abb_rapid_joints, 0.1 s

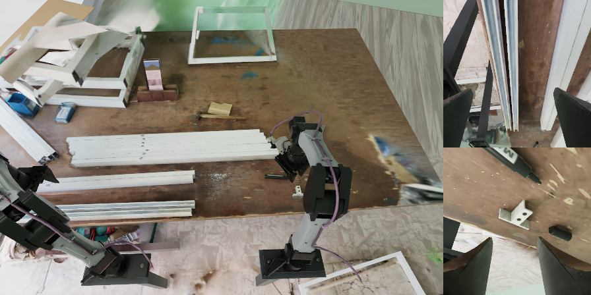R joints -4 105 82 -70 0 -38, 296 -355 89, -5 0 -100, 56 -83 -3, 47. L joints 49 102 98 -86 0 -41, 213 522 177, 1 0 -100, 100 1 1, 86. Camera -120 -45 978, 53 -2 -85, -3 -100 1
T_ROB_R: MoveAbsJ [-4.2,105.0,81.9,-69.6,0.1,-38.4], vmax, fine, tool0;
T_ROB_R: g_MoveTo 46.8;
T_ROB_L: MoveAbsJ [49.4,102.0,98.5,-85.8,0.3,-41.0], vmax, fine, tool0;
T_ROB_L: g_MoveTo 85.5;

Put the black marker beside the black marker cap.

T_ROB_R: MoveAbsJ [0.3,104.1,84.6,-71.0,0.2,-53.4], vmax, fine, tool0;
T_ROB_R: g_MoveTo 47.4;
T_ROB_L: g_MoveTo 86.6;
